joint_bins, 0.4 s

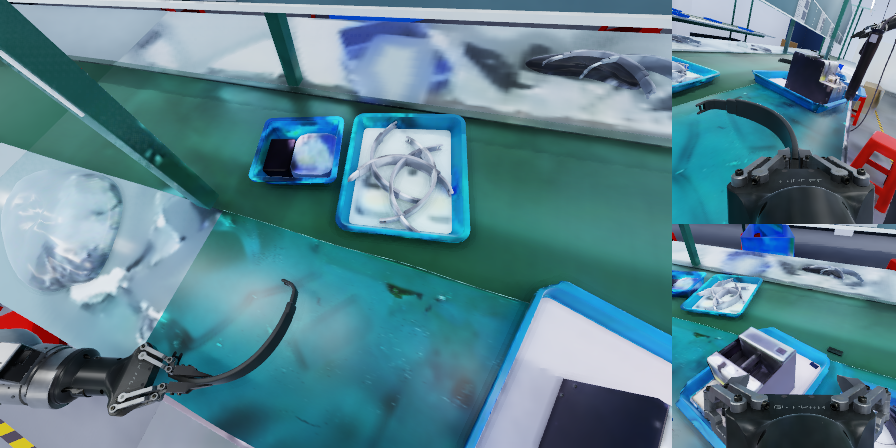R joints -144 48 111 121 55 -31 -48, 295 -471 273, 75 29 -59, 35 -94 -1, 102. L joints 99 -1 -5 -100 -70 -30 48, 284 216 89, 27 -92 -29, -90 -35 28, 10. Camera 434 -7 504, 35 26 -90, 34 -93 -14

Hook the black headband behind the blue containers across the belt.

128 128 128 128 128 128 128 255 144 115 106 148 160 111 150 0
